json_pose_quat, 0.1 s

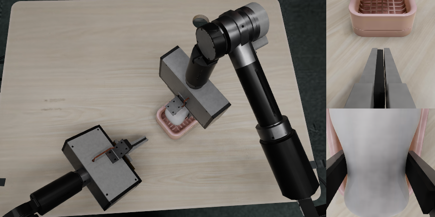R 538 -194 60, 0 0 -100, 81 58 0, 40. L 464 -90 43, 49 -69 -53, -81 -59 1, 0. Camera 343 -105 679, 30 -6 -95, -5 -100 5
{"right": {"position": [0.538, -0.194, 0.060], "rotation": [0.003, -0.456, -0.890, -0.001], "gripper": 0.040}, "left": {"position": [0.464, -0.090, 0.043], "rotation": [0.222, 0.781, -0.397, 0.429], "gripper": 0.000}}

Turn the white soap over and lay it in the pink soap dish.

{"right": {"position": [0.538, -0.194, 0.056], "rotation": [0.006, -0.456, -0.890, -0.002], "gripper": 0.036}, "left": {"position": [0.463, -0.091, 0.043], "rotation": [0.223, 0.778, -0.398, 0.431]}}
